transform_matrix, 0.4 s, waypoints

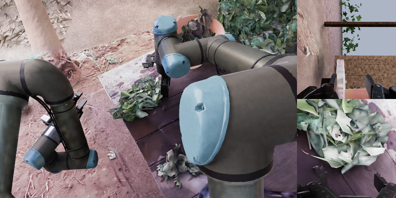R 580 64 44, -1 0 -100, 100 1 -1, 85. L 504 423 18, 97 -26 -1, 0 0 100, 54. Camera -11 -23 833, 55 16 -82, 17 -98 -8
right matrix: -0.010 1.000 -0.008 0.580 1.000 0.010 -0.002 0.064 -0.002 -0.008 -1.000 0.044; gripper: 0.085
left matrix: 0.260 0.004 0.966 0.504 0.966 -0.004 -0.260 0.423 0.003 1.000 -0.005 0.018; gripper: 0.054

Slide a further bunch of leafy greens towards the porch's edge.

right matrix: 0.182 0.983 0.001 0.551 0.983 -0.182 -0.004 0.073 -0.004 0.002 -1.000 0.009; gripper: 0.086
left matrix: 0.261 0.005 0.965 0.504 0.965 -0.004 -0.261 0.423 0.002 1.000 -0.006 0.019; gripper: 0.053
